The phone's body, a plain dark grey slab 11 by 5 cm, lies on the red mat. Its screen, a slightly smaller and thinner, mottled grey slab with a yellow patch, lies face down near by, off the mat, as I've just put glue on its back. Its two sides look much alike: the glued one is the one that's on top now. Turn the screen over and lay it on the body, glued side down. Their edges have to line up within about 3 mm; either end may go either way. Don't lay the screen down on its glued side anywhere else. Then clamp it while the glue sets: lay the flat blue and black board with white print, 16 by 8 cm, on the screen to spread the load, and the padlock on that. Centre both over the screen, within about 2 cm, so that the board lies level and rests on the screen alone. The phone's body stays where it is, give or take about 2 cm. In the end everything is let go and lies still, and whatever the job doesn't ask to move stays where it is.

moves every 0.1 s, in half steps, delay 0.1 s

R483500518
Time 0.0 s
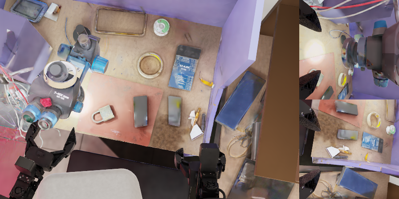C580 R541790262502583555600500497093e533736152 L432789284534528590593500464092e386718163

R465500535
R446500560501500502500
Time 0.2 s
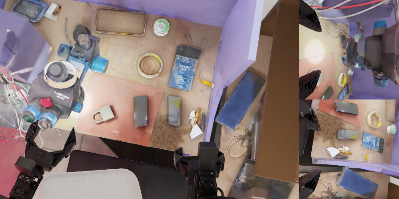C580 R539790263502584554600500496093e532737154 L432789284534528590593500464092e386718163

R442504572498502501500
R446512583
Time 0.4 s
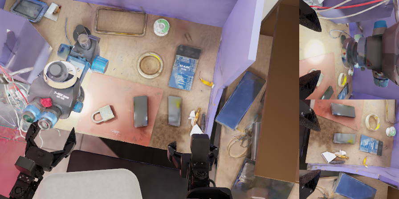C580 R534791269503584554600499495093e530741161 L432789284534528590593500464092e386718163

R452520583
R465522573496500501500e508526580
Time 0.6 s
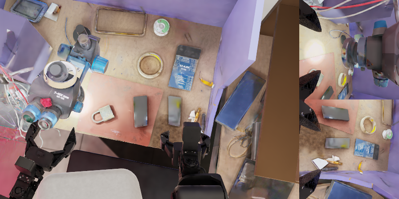C580 R530793277503584554600499495093e527745170 L432789284534528590593500464092e386718163

R471520565e516520575
R492518553497504499500
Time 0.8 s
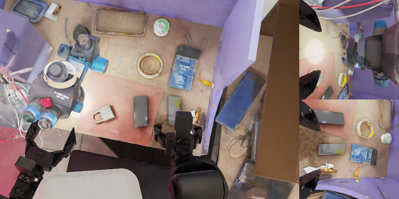C580 R525795284502584554600501495093e527747177 L432789284534528590593500464092e386718163

R491514543
R490506520
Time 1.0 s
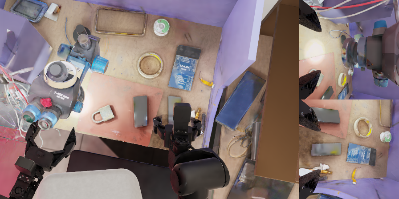C580 R524797289503585553600500494093e528749182 L432789284534528590593500464092e386718163

R496500508
Re508502506
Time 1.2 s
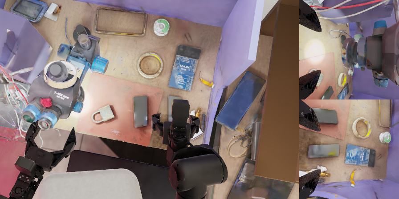C580 R524798290503585553600500494093e527749184 L432789284534528590593500464092e386718163

hold
R504502501
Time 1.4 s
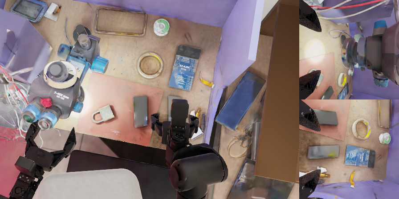C580 R523798290503585553600500494093e528749184 L432789284534528590593500464092e386718163

hold
hold
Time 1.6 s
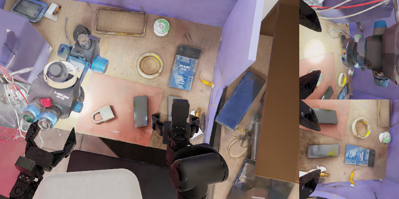C580 R524798290503585553600500494093e528749184 L432789284534528590593500464092e386718163

hold
R501522510498500501475
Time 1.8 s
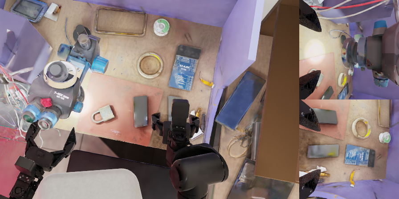C580 R523798290503585553600500494093e528749184 L432789284534528590593500464092e386718163

R503544522498500501475
R503554527499498498479
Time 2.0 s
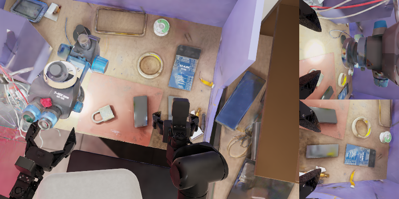C580 R524801292503585553600500493083e529749185 L432789284534528590593500464092e386718163

R502554525499498498491e543500515
R500544519e542500518
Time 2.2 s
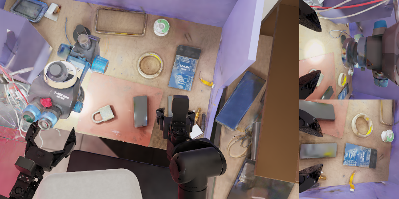C580 R524806295503585553600500494068e532749186 L432789284534528590593500464092e386718163

R506534517
R499522515
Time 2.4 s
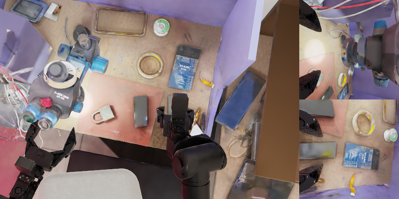C580 R524810297503585553600500494068e536749188 L432789284534528590593500464092e386718163

R497518511
R500510506500500500460e526498508
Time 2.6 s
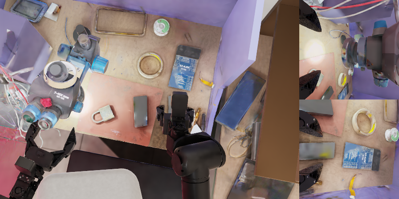C580 R524812298503585553600500494068e537749189 L432789284534528590593500464092e386718163

R500502500500500500460e525498504
R502500499499500498460
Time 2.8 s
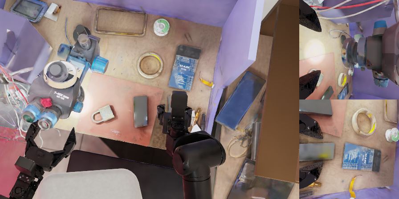C580 R525813299504585552600500494043e539749189 L432789284534528590593500464092e386718163

R496500501500500500460
R496500501501500502460
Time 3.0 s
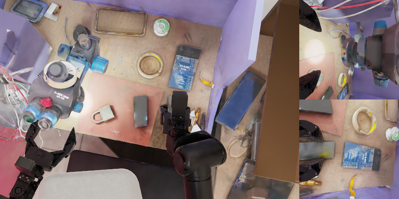C580 R525813299504585552600499494043e539749189 L432789284534528590593500464092e386718163

R498500501501500502460
hold
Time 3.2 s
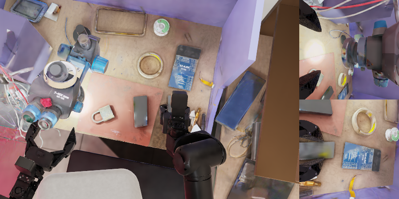C580 R524813299503585553600500494043e539749189 L432789284534528590593500464092e386718163

hold
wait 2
R500482500 L511496494495504485477
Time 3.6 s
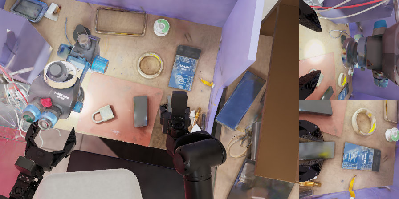C580 R524813299503585553600500494043e539749189 L432789284534528590593500464092e386718164

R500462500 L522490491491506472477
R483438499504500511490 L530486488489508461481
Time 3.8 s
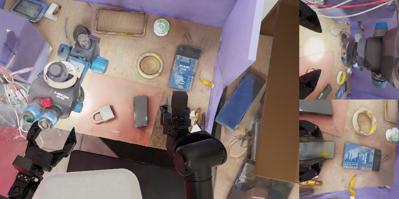C580 R524810298503586552600500494042e539749190 L434788284539528588592489463078e385718164

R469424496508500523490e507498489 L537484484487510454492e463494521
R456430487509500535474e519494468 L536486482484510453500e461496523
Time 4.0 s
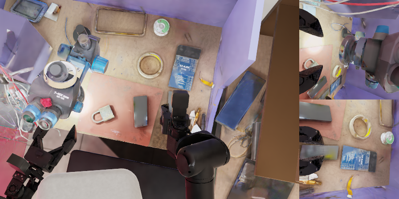C580 R521804298497585553600506495016e538749189 L437787283544525586589476462070e383718165

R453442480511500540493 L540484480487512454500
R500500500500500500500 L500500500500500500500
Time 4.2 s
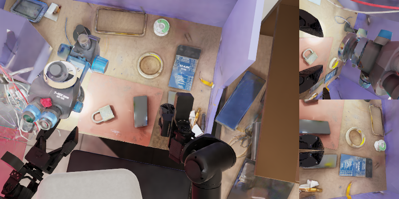C580 R515797297485581557598521496000e540749187 L440785281551521583582458460070e380717167

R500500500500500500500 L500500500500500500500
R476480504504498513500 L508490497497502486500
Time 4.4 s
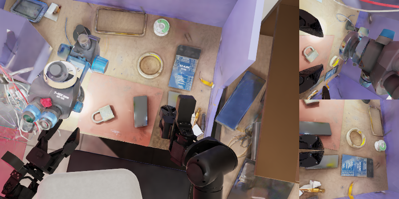C580 R515797296485581557598521495000e540748185 L441785281552521583581458460070e379717167

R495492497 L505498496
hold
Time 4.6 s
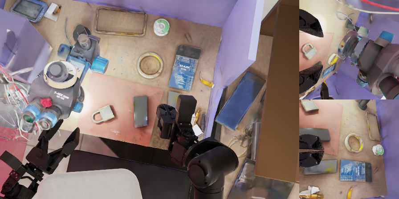C580 R514795296482580558597525496000e540748185 L441784280553520583579454460070e379717167

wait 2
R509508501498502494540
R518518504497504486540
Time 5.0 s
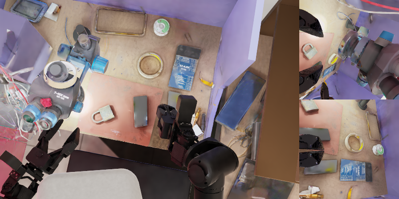C580 R514796296483580557597524496004e540748185 L441784280553520582579454460070e379717167

R523530507496504480540e520500516
R526536508494506477540e526498521
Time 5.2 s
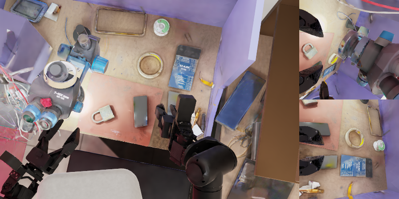C580 R517798297489582557598518493032e540748186 L441784280553520582579454460070e379717167

R531544511492506475532
R526546515493504479521
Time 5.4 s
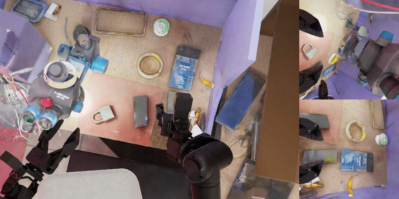C580 R521803297498584555599509490055e542748188 L441784280553520582579454460070e379717167

R516538518497502486509e521498527
R506534517497500492500e528496522
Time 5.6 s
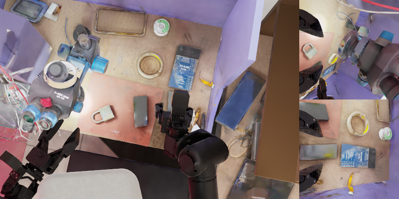C580 R523807299504585553599502488068e543748190 L441784280553520582579454460070e379717167

R504528513
R501520515
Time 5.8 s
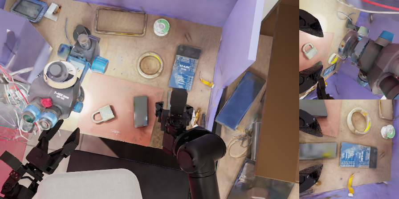C580 R524810300506585552599500488069e545748193 L441784280553520582579454460070e379717167

R502516512
R501514510e520496510
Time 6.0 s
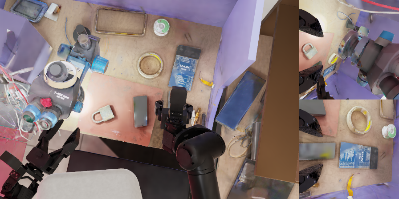C580 R524812302506585552599500488069e546748194 L441784280553520582579454460070e379717167

R502508506500500500460e519496506
R501502502500500500460
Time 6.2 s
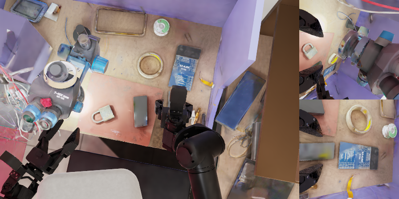C580 R524814303506585552599500488065e547748195 L441784280553520582579454460070e379717167

R498500501502500499460
R501502497499498498460
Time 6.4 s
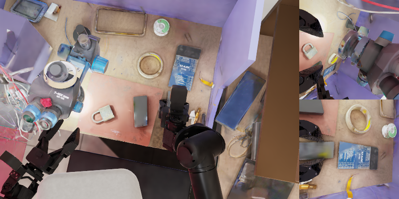C580 R524813303506585552599500488043e548748195 L441784280553520582579454460070e379717167

R499502496500498500460
R499502498500500500460
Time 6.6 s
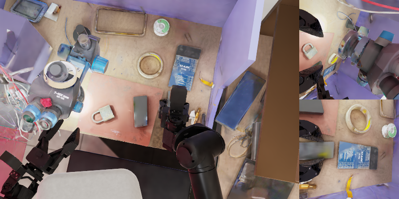C580 R524813303506585553599500488043e548748195 L441784280553520582579454460070e379717167

hold
hold
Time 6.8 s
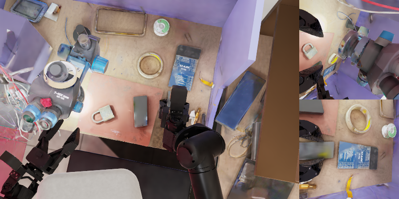C580 R524813303506585553599500488043e548747195 L441784280553520582579454460070e379717167

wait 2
R499482498 L511494496496502487500
R499464498 L524488490491506473500
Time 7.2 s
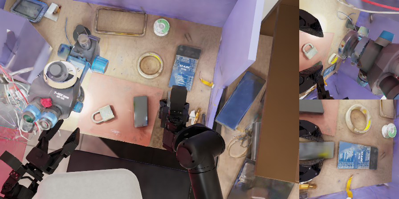C580 R524813302507585552599500488043e548748195 L442784280554519582578452460070e379717168

R485436501504500513490 L535486484490508463500
R471420495510500524490 L539484483488510458500
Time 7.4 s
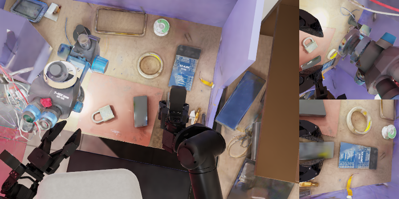C580 R523809301505585552599501489043e548748194 L444782279558515580571442460070e378717168

R460426486513500534490e523492456 L540488482485510456500
R446438476514498542490e532486445 L539484483485510456500
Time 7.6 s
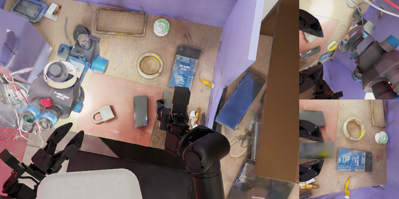C580 R518801301495583555599512490043e548747191 L448781277562509578559429461070e378718169

R448446471512496542490 L540484482485510456500
R446446472513496544490 L540484482487510456500
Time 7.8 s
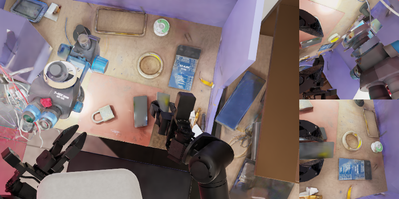C580 R512795298481579559595529492043e551746185 L452779275566502575545418463070e378720171

R449444473515498544490 L540484482487510456500
R450446470512498542490 L539486483485510456500
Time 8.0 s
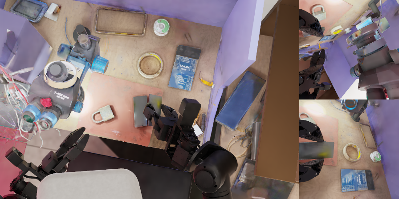C580 R505789295467571562589545496043e552744179 L456777274568494573529410466070e378722172

R448444471512498542490 L539486483485510456500
R451442474513498544490 L540486482487510456500
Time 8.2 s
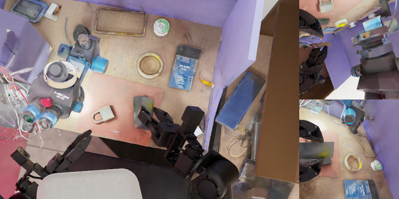C580 R499783292456562565581559499043e552743173 L460775272570487571512405470070e379724174

R449442473513496544490 L541484484487510456500
R451440474512498542490 L541484484485510456500
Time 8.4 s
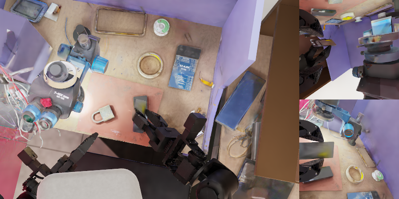C580 R493777289445550567570572504043e551741167 L464773270569478569495403475070e381727176

R454442477511498540490 L537486485487508460500
R460448480510498537490 L535488486487508462500
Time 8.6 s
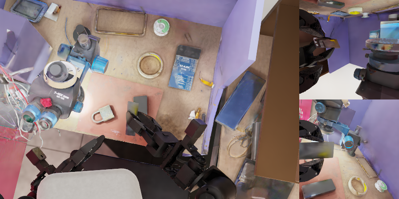C580 R488771287437538568558581508043e549739163 L468771268568471568479404480070e383729178

R470462485507500527490e500490481 L528490489490506470500
R475470487505500522490e504492488 L521492493495504478500
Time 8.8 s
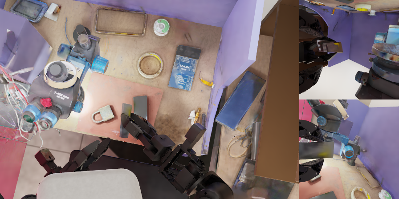C580 R484766285433528569547587511043e548738160 L471770267565465567466407485070e385732180

R485486492502498512490 L511496496496502489500
R497496499 L506500500
